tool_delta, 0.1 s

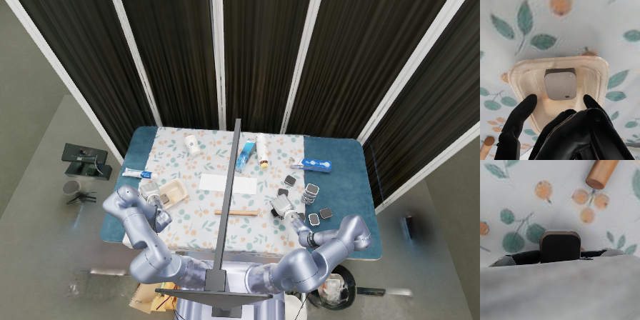R 202 1288 477, -19 98 -9, -43 0 90, 46, tips -14 90 125, -25 128 141, -30 80 93, -38 85 71, -52 85 59. L -399 1263 540, 30 94 16, -49 1 87, 54, tips 24 86 125, 42 131 138, 34 78 80, 43 82 63, 56 84 49. Camera 1329, 1 86 52, 100 -1 0

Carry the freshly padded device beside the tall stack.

R466505495498499508485t500499501i500501500r500500500 L500500500500500500506t500500500i500500500
